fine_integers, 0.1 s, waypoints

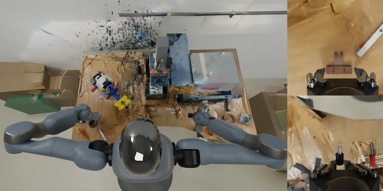R 293 -371 48, 33 -4 -94, 10 100 -1, 19. L 252 370 13, 0 0 -100, -97 24 0, 75. Camera -16 -15 1283, 36 1 -93, -1 -100 -1
29300,-37116,4837,1333,27990,-340,1915,25247,37010,1298,19287,-24764,-32,7528

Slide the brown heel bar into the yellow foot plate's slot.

29305,-37074,4824,1360,27972,-248,324,25332,37041,1295,19241,-24781,-124,7349
